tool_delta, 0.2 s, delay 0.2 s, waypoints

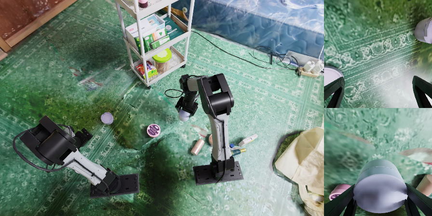R 107 960 480, -10 98 -14, 88 3 -47, 64. L -434 955 309, 7 94 32, 67 -29 69, 97. Camera 1070, -2 88 47, 100 2 0

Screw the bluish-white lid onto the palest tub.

R503510508490505495459 L437435488523483469501
